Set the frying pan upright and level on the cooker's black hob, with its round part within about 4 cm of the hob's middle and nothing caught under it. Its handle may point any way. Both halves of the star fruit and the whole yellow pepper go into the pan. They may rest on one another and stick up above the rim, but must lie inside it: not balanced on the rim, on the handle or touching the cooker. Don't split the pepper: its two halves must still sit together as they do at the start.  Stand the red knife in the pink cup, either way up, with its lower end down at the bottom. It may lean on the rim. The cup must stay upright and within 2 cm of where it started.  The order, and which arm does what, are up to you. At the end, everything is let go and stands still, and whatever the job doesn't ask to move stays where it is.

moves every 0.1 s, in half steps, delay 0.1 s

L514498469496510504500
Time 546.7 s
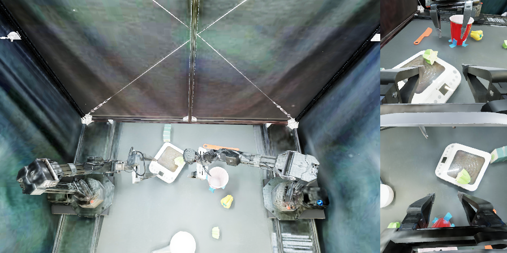C564 R500784330440580492509516598061 L464778331592537508489504599061

L528494438493520510500
L549492394490528518500
L562490373489528523500
R494488508508486489500 L561492357489524528500
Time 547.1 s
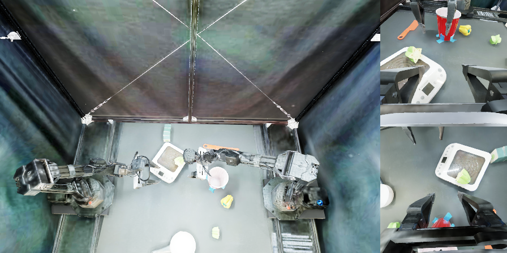C564 R500784330440580492509516598061 L469778316588547494500511599061

R489476514518470476500 L553494356489516531500
R480464520525454466500 L541494357494508531500
R476462527531448460500 L531496356497502531500
R475470526532444456500 L515500354501496530500
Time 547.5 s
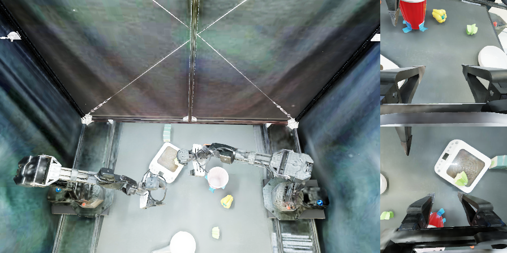C564 R499781333460591490487505599061 L476780291576564486502518598061

R473470524532444456500 L503502350503490528500
R470474524534444458500 L487504346510484524500
R469476526532444459500 L477504344514482517500
R470482524531448460500 L466510353521484507500
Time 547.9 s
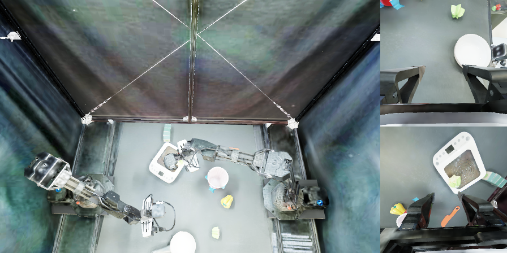C564 R495779338489599498452496588061 L473783265564577496489514598061

R470480527528452463500 L462516363523486503500
R470482527527456467500 L470522391521488499500
R473484527525462472500 L480522415518488496500
R482486513516478484500 L494510452511492494500
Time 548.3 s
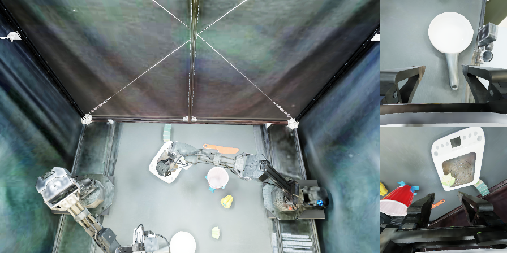C564 R490779344510599513428498569061 L466790245561578512479502598061

R489482503508490497500 L503494477506498494500
R493480501 L508486489
R494480500 L510484493
R494478497 L508482491
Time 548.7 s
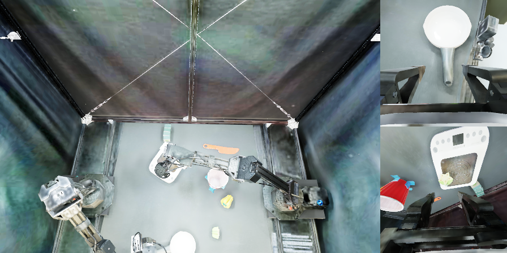C564 R489780344513598516425499566061 L466791243562577515478498598061

R494480497 L508482491
R494480497 L508482491
R494480497 L508482494
R494480497 L508482494
R496480499 L510482493
R496482499 L508482491
R496482499 L507484493
R497482497 L508482491
R497484497 L508482491
R497484497 L508484494
R497484497 L510482493
R497484497 L508484491
R497484494 L508482491
R497484497 L507482493
R497484497 L508482491
R497484497 L510482493
R496510499500500500500 L511512491
R496536499499498496500 L513540490
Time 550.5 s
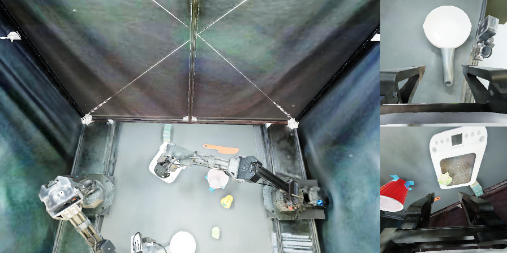C564 R489779344512598516425498566061 L466792243562577515478499597061

R497558500 L510552493
R496568499 L506552497
R500564500 L507538499
R503560500 L506528500
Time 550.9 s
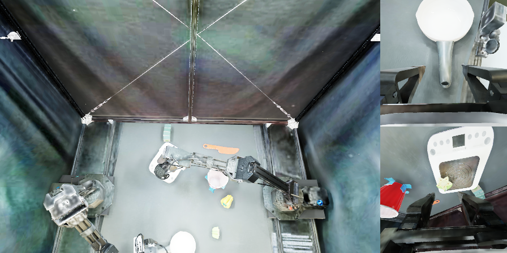C564 R488788345513598516424499565061 L467803241562577514478500598061

R504548499 L506510500
R506540497 L504498501
R506528497 L506490500
R506518497 L504492501
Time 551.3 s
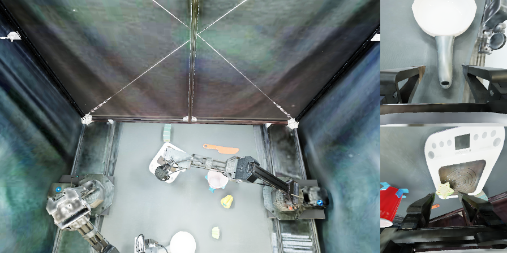C564 R488793345513598516424499565061 L467805241562577514479499598061

R506514497 L504492501
R504512499 L506490500
R506512497 L506490500
R506510497 L506490500
R506510497 L506490500
R504508499 L506490500
R504508499 L506490500
R504508499 L506490500
R503506497 L506490500
